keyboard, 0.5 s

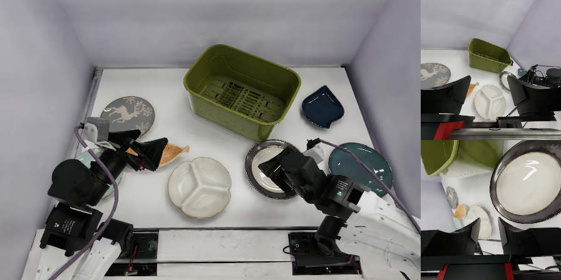R 176 716 304, -23 65 73, 70 63 -34, 45. L -154 537 315, 48 -4 88, 81 -37 -46, 94. Camera 854, 0 87 49, 100 0 0

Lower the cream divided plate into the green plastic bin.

R> a50 f22 s41 k6 q2 j5 x14
